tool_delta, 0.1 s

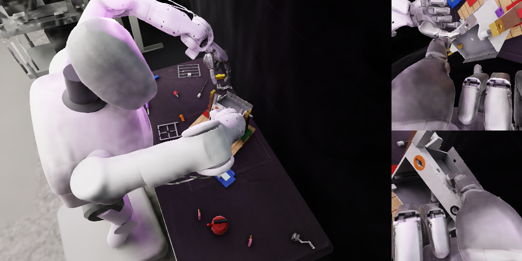R 124 886 698, -10 20 97, 17 -96 22, 24, tips -49 -78 195, -47 -111 196, -27 -77 97, -7 -80 91, 11 -88 81. L 88 789 798, -1 80 -60, 62 48 63, 67, tips -57 57 196, -57 136 197, -27 77 97, -6 80 92, 12 87 83. Camera 1063, -1 83 56, 100 1 0

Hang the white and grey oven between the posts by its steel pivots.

R503500503500500500476t500500500i500500500 L500500500500500500503t500500500i500500500
